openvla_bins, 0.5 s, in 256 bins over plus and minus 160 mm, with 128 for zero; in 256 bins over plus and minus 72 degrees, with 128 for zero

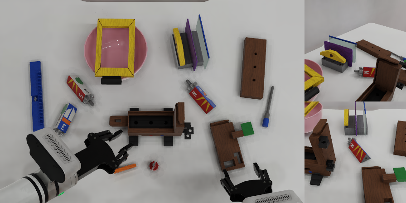R 194 155 875, -14 -48 87, 98 -20 5, 62. L -65 84 842, 65 -33 68, 63 73 -25, 29. Camera 950, 0 -27 -96

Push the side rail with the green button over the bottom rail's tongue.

123 112 146 128 128 128 255 128 128 128 128 128 128 120
